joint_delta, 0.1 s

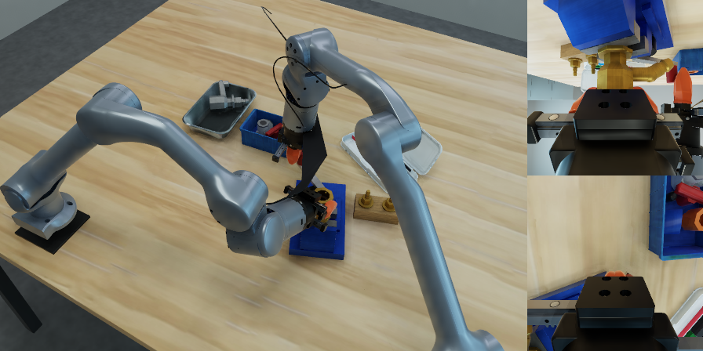R joints 52 139 -125 67 -2 -39, 340 8 76, 11 11 -99, 99 0 11, 0. L joints -87 135 -96 31 59 114, 227 -104 118, 85 -15 -50, 18 98 0, 40. Camera -380 -279 863, 61 30 -74, 45 -89 0

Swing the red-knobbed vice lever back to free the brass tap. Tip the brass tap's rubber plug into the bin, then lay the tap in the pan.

R449507486504508458500 L500500497504499499460
